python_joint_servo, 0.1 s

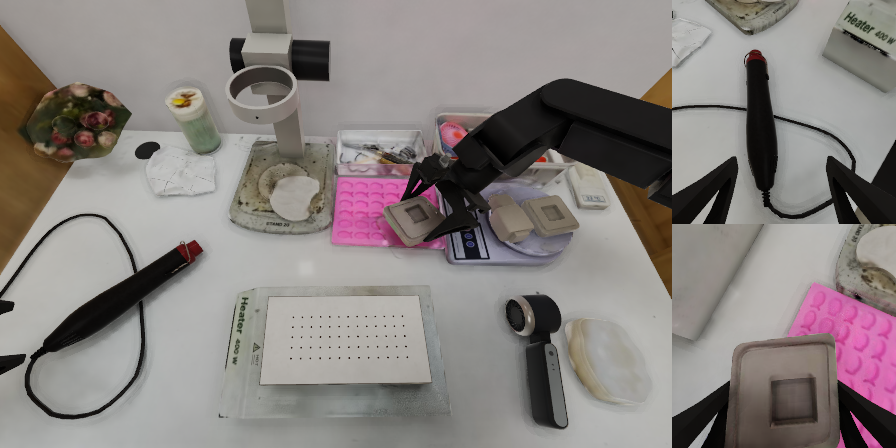R joints -57 40 74 -85 -45 69 28, 471 -111 69, -25 58 -77, 92 39 0, 74. L joints 69 -113 -108 116 47 -36 1, 279 391 137, 41 -55 -73, -79 -61 2, 69. Torso joints 80. Base. Camera 218 25 485, 50 0 -87, 0 -100 0
right.servo_j([-0.999, 0.701, 1.295, -1.478, -0.778, 1.200, 0.481])
right.gripper.move(0.074)
left.servo_j([1.197, -1.969, -1.886, 2.022, 0.829, -0.635, 0.023])
left.gripper.move(0.069)
torso.move(0.080)
base.move(0.000, 0.000, 0.000)

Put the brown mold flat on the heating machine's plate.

right.servo_j([-1.005, 0.701, 1.298, -1.480, -0.778, 1.199, 0.481])
right.gripper.move(0.058)
left.servo_j([1.201, -1.971, -1.884, 2.023, 0.827, -0.635, 0.025])
left.gripper.move(0.070)
